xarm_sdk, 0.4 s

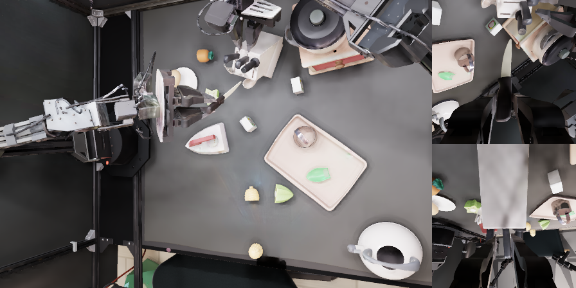R 215 17 155, -68 29 -67, -40 -92 0, 19. L 75 55 263, 15 -71 -69, 79 -34 51, 17. Camera -5 -249 915, 0 41 -91, -1 -91 -41
right.set_servo_cartesian([215.4, 17.1, 155.3, 179.8, 48.1, -23.6])
right.set_gripper_position(286)
left.set_servo_cartesian([74.7, 55.4, 263.2, 143.4, 30.7, 46.2])
left.set_gripper_position(256)

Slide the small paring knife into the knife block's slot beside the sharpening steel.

right.set_servo_cartesian([214.9, 16.0, 140.4, 179.2, 48.1, -24.2])
right.set_gripper_position(281)
left.set_servo_cartesian([88.8, 56.0, 245.4, 144.9, 31.3, 47.6])
left.set_gripper_position(0)
